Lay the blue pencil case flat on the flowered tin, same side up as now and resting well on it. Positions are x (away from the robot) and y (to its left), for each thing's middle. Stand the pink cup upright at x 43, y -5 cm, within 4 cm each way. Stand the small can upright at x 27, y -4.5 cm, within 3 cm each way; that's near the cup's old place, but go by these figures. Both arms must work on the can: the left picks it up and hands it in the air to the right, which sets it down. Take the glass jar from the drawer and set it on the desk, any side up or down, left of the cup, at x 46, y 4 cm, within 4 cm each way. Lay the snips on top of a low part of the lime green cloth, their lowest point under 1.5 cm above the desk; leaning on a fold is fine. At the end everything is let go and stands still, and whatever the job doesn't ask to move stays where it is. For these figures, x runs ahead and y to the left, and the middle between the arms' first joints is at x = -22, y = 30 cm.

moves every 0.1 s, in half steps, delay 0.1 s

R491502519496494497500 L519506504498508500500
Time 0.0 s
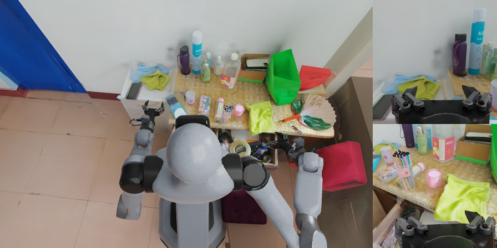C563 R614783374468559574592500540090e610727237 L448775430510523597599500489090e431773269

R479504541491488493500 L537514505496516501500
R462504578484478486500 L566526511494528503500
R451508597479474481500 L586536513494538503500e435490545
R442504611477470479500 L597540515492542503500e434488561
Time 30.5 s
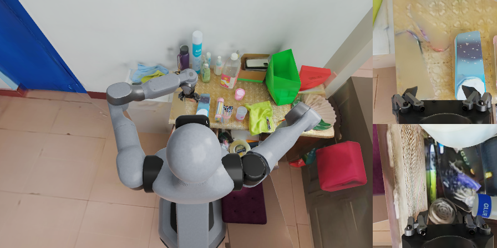C563 R637860361512599496509503600057e623694355 L501784431503598518599499486089e423692374

R493424505
R490412501
R489398506
R487388506e519402445
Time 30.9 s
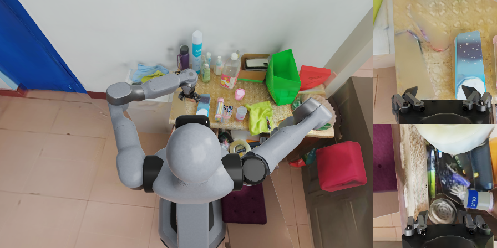C563 R636845362513599496509503600057e625681350 L501784431503598518599499486089e423692374

R489376508e514394436
R487372508
R490368513
R490366515
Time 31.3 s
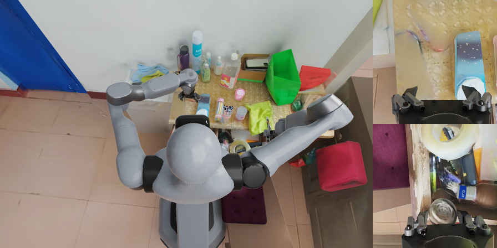C563 R634820364512599496509503600057e626660340 L501784431503598518599499486089e423692374

R483370526e467400448
R477374535e465412448
R460390560504498499490
R452402575506498499490
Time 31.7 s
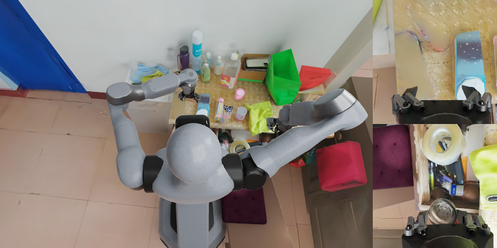C563 R629795369512599495509503600057e619642332 L501784431503598518599499486089e423692374

R438428593504496499490
R433446606504496497490
R430470612506496497490
R428484613506496497490e476520560
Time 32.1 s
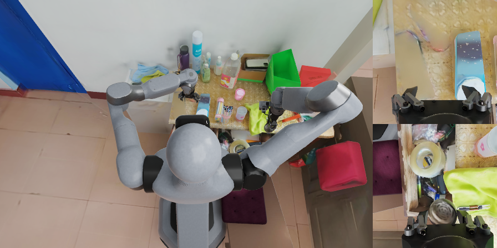C563 R616782387512599498508501600057e612636335 L501784431503598518599499486089e423692374

R426492611504496499490e473528566
R425490615504496501490
R427490617504496499490
R429492616504496497490
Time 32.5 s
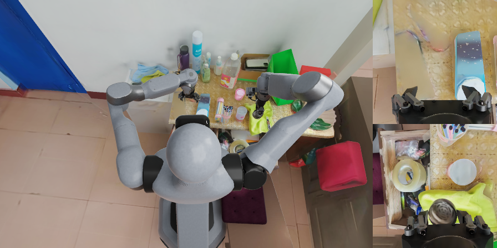C563 R601780409512599500506499600057e605641349 L501784431503598518599499486089e423692374

R427494617504496497490
R427496617506496497490e446542566
R429508616506496499490e449556567
R429518616
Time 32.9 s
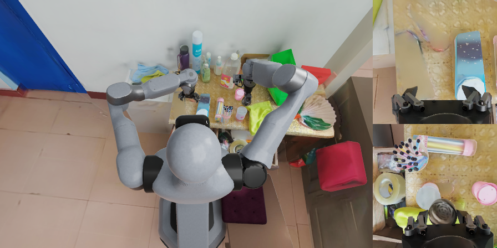C563 R585780433512599503503497600057e591650365 L501784431503598518599499486089e423692374

R435536614
R439548613
R452568593
R462576580
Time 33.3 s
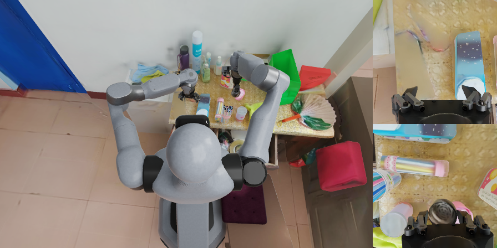C563 R573788451512599503502497600057e580664376 L501784431503598518599499486089e423692374

R477582554e468608531
R483580539e480600519
R489572520
R491562511
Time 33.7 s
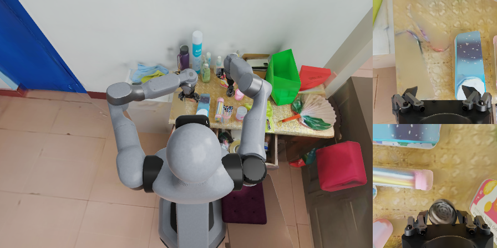C563 R569804461512599503503496600057e572684383 L501784431503598518599499486089e423692374

R497540508
R499524506
R497508506
R495500505
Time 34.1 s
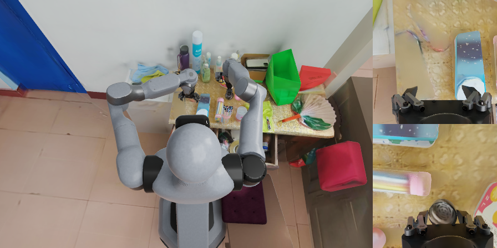C563 R569812461512599503503496600057e570692383 L501784431503598518599499486089e423692374

R494498503
R494498503
R496498503
R496498503
R496498503
R496498503
R496498503
R496498503
R496498503
R496498503
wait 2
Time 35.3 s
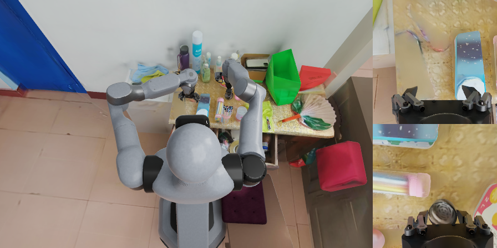C563 R568812462512599504503496600057e570693383 L501784431503598518599499486089e423692374

hold
R500498500500500500517
R500496500500500500517
R500472498500500500519
R501450494500500500509
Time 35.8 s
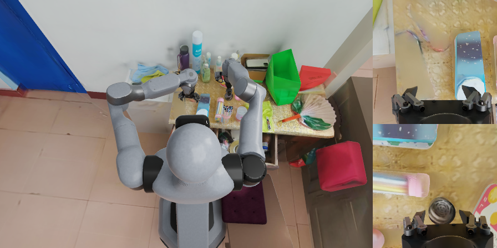C563 R568811462512599504502496600071e571690383 L501784431503598518599499486089e423692374

R516412484500500500505
R526390470
R541386456500500498512e577392459
R545396442500500498512e584402450
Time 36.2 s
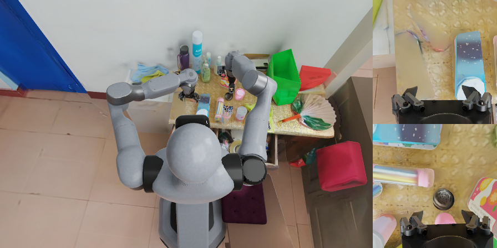C563 R573790458514599505502495600081e578673379 L501784431503598518599499486089e423692374

R529428446498500502509
R519448461
R513478476
R511494488
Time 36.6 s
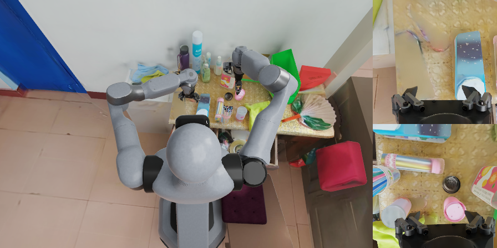C563 R577778451513599505502495600089e588662373 L501784431503598518599499486089e423692374

R503504496
R505504495
R506504497
R506504497
R506504497
R506504497
R506504497
R504504497
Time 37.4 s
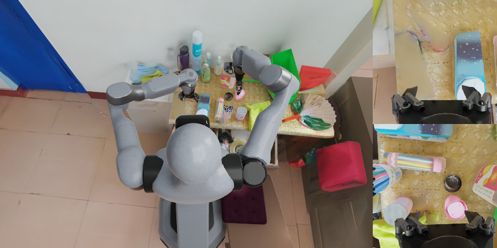C563 R577778450513599504502495600089e588661372 L501784431503598518599499486089e423692374

hold
hold
hold
hold
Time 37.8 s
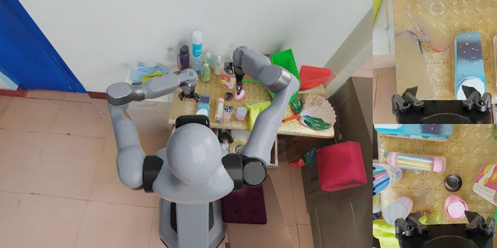C563 R577778450513599504502496600089e588661372 L501784431503598518599499486089e423692374

hold
hold
hold
hold
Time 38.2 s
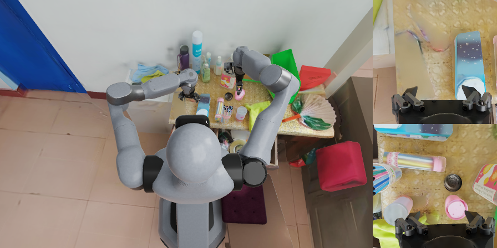C563 R578778450513599504502496600089e589661372 L501784431503598518599499486089e423692374

hold
hold
hold
hold
